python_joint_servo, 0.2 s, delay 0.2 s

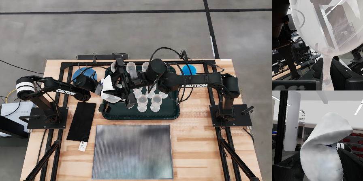R joints -5 109 95 31 -23 0, -11 120 457, -30 92 26, 95 28 11, 38. L joints 19 91 33 84 47 3, -5 62 311, -51 -82 28, -84 40 -36, 8. Camera -302 4 1047, 42 1 -91, -1 -100 -1
right.servo_j([-0.083, 1.903, 1.665, 0.535, -0.404, 0.005])
right.gripper.move(0.038)
left.servo_j([0.324, 1.595, 0.583, 1.464, 0.821, 0.048])
left.gripper.move(0.008)

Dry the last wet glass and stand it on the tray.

right.gripper.move(0.035)
left.servo_j([0.148, 1.539, 0.458, 1.499, 0.344, 0.012])
left.gripper.move(0.000)
